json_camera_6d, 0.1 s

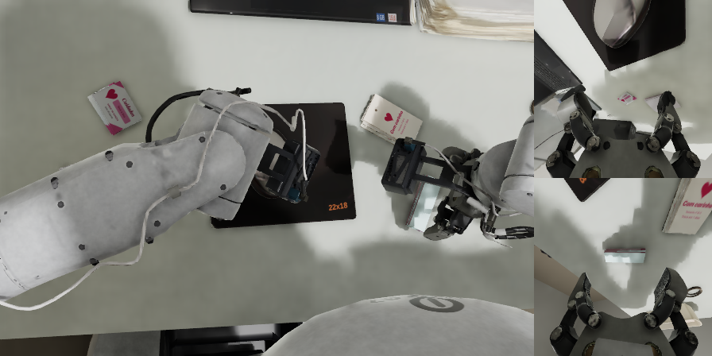R 252 30 890, -22 17 96, 37 -90 25, 115. L -76 -44 790, -12 -9 99, -41 91 3, 110. Camera 873, 21 -17 -96
{"right": {"position": [0.252, 0.030, 0.890], "rotation": [-0.904, -0.406, -0.131, 0.367, -0.897, 0.245], "gripper": 0.115}, "left": {"position": [-0.076, -0.044, 0.790], "rotation": [0.906, 0.397, 0.144, -0.406, 0.913, 0.034], "gripper": 0.110}}

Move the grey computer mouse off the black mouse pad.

{"right": {"position": [0.253, 0.030, 0.890], "rotation": [-0.905, -0.406, -0.129, 0.368, -0.897, 0.246], "gripper": 0.114}, "left": {"position": [-0.038, -0.043, 0.813], "rotation": [0.734, 0.670, 0.112, -0.660, 0.742, -0.116], "gripper": 0.110}}
